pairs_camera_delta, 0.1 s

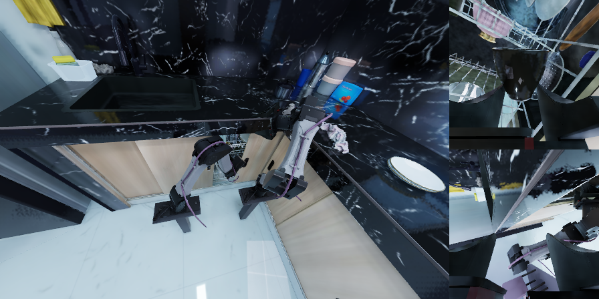R 150 -118 588, -69 -23 69, 31 76 57, 86. L -18 42 909, -24 -37 90, -83 55 1, 54. Camera 335, 11 -68 -72

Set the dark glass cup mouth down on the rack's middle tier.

R: position x=+17 y=-36 z=+0 rotation rx=+8.1 ry=+4.6 rz=-3.6 grip=+1 | L: position x=-3 y=-23 z=+7 rotation rx=+7.0 ry=-6.8 rz=-1.7 grip=-41
